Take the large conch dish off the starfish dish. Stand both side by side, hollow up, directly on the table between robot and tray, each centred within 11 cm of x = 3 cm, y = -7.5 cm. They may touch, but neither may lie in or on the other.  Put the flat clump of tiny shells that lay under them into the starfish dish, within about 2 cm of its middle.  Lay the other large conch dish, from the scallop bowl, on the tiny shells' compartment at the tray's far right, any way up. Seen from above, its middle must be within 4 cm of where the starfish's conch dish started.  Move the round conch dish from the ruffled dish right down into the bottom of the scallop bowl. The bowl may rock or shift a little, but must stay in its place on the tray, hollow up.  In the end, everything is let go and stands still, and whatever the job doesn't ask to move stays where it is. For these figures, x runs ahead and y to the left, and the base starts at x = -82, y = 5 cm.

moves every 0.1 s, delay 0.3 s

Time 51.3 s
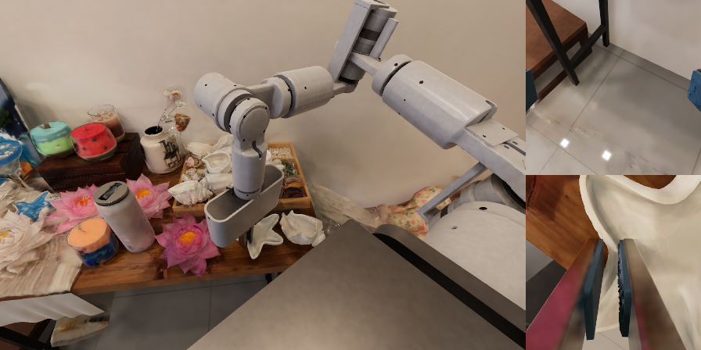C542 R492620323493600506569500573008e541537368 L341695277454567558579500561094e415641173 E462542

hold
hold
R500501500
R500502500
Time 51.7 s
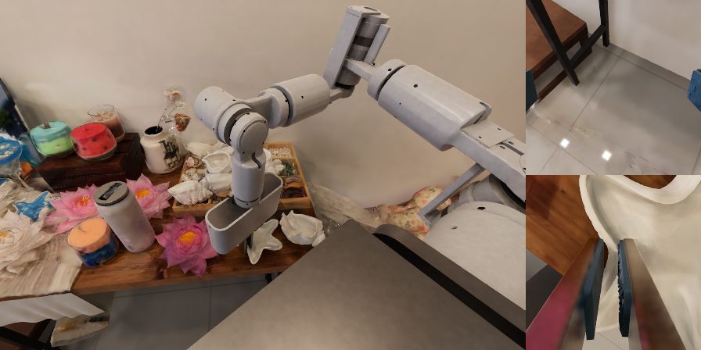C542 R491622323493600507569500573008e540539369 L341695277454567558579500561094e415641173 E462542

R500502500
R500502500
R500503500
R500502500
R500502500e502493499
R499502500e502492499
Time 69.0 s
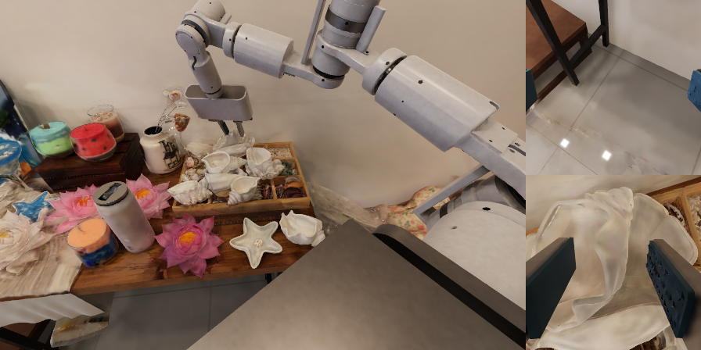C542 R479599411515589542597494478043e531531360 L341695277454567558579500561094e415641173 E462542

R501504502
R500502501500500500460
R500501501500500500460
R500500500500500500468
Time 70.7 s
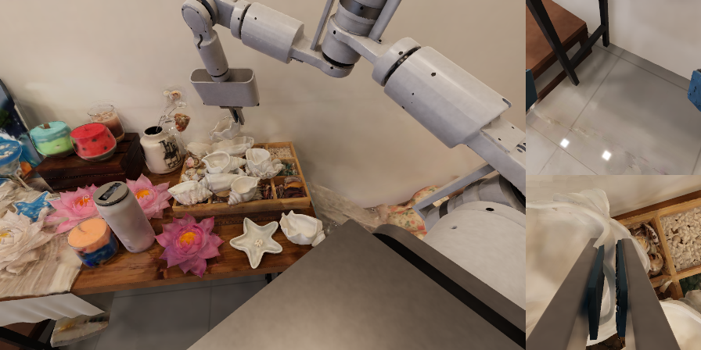C542 R484585413516589542598493479006e535525360 L341695277454567558579500561094e415641173 E462542

R501498500
hold
hold
hold
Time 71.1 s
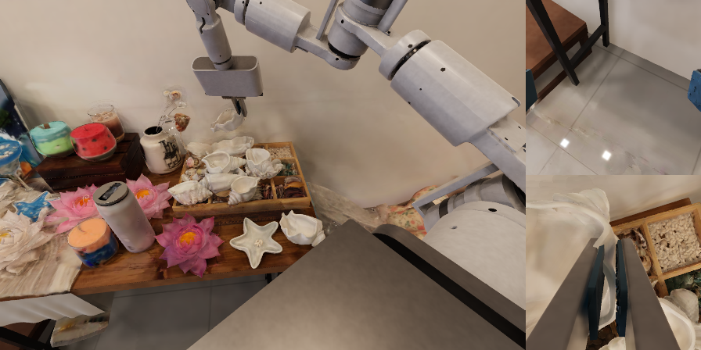C542 R486582413516589542597493479006e537522360 L341695277454567558579500561094e415641173 E462542

R511500500501502501495
R522500500502503502495
R540499501504504504495
R552499501506506506495
R557502502506507506495
R556506501506506506495
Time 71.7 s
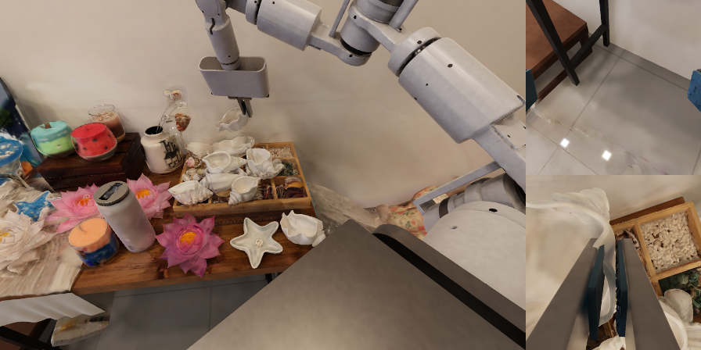C542 R494581412514588545597498475006e549521365 L341695277454567558579500561094e415641173 E462542

R545517501504504505495
R535527501503503503495
R523535501502502502495
R515540501e516524510
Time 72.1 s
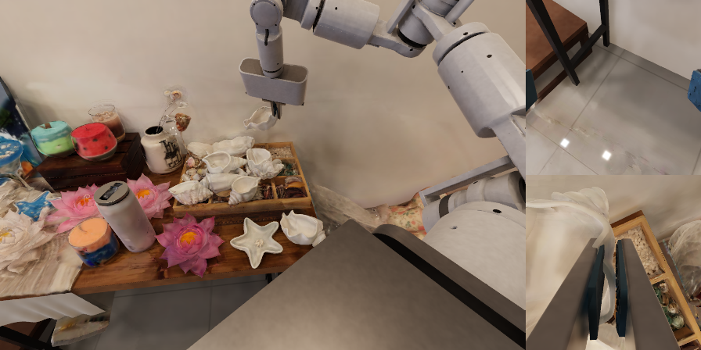C542 R517584413511586551594508466006e573522372 L341695278455567558579500561094e415641173 E462542

R510537501e509523509
R507534501
R505525501
R503516500
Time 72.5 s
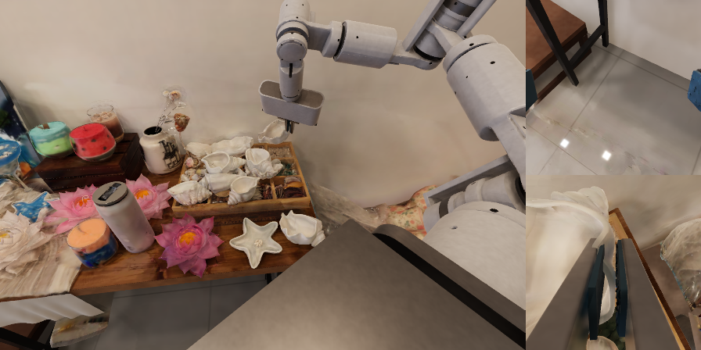C542 R524600413510585552593510465006e582528375 L341695277454567558579500561094e415641173 E462542

R502509500
R501502500
hold
hold
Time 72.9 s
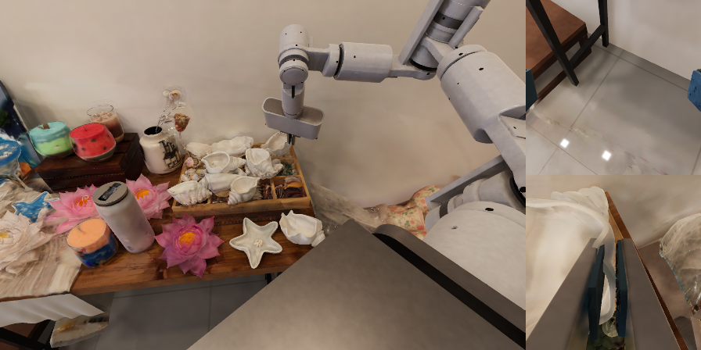C542 R525607413510585552593510465006e584533376 L341695277454567558579500561094e415641173 E462542

hold
R500502500
R500503500
hold
R500502500
R499502500
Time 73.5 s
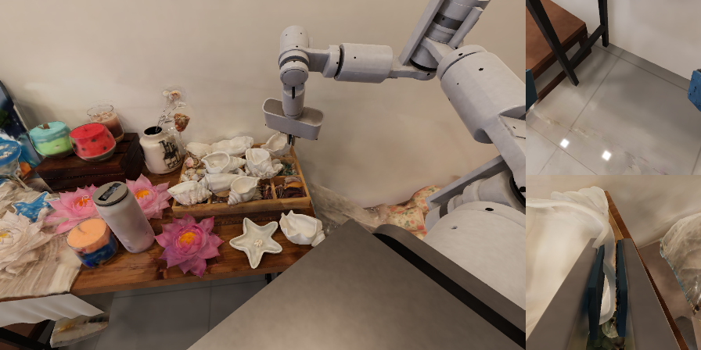C542 R525607413510585552593510465006e584533376 L341695277454567558579500561094e415641173 E462542

R500502500
R500502500
R500503500
hold
R500500500
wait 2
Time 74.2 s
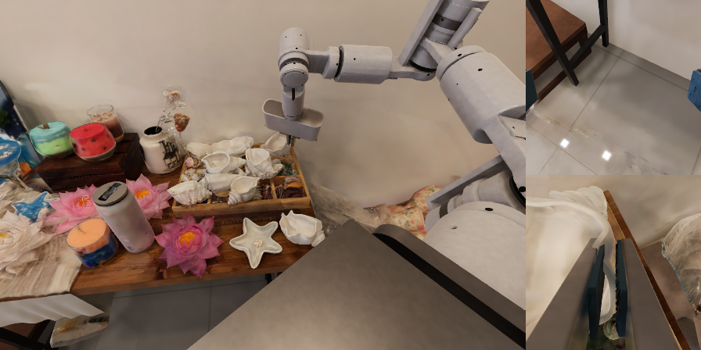C542 R525608413510585552593511465006e584533377 L341695277454567558579500561094e415641173 E462542

hold
R500500499500500500535
R500499499500500500535
R500499499500500500528
R500500500500500500514
hold
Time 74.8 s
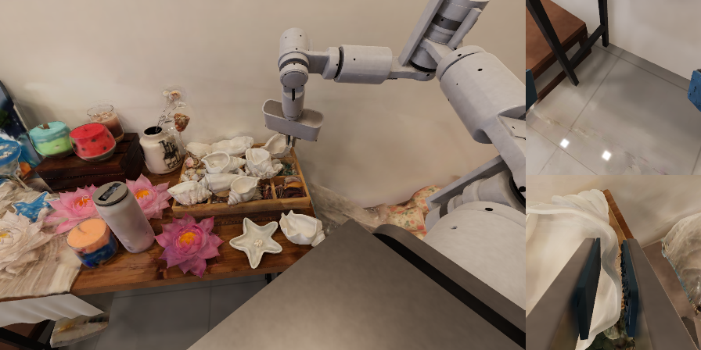C542 R525608413510585552593511465025e584533377 L341695277454567558579500561094e415641173 E462542

hold
hold
R498491494
R498482488
